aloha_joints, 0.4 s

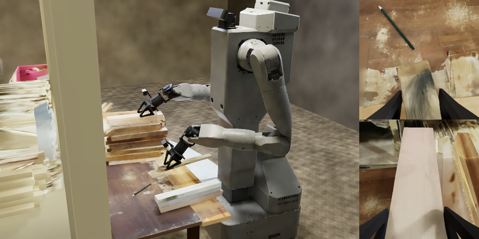R joints 14 -36 12 130 -54 -40 -44, 496 -243 289, 84 -3 -54, -3 -100 0, 62. L joints -14 12 -30 -111 34 44 -43, 432 50 91, 65 -2 -76, -3 -100 0, 43. Camera 946 1710 979, -31 -89 -34, -94 33 0
[-0.252, 0.205, -0.521, -1.940, 0.589, 0.769, -0.750, 0.48, 0.241, -0.620, 0.201, 2.271, -0.943, -0.697, -0.767, 0.68]

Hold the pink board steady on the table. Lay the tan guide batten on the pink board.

[-0.195, 0.269, -0.504, -1.929, 0.619, 0.824, -0.656, 0.00, 0.246, -0.640, 0.261, 2.307, -0.911, -0.695, -0.738, 0.23]
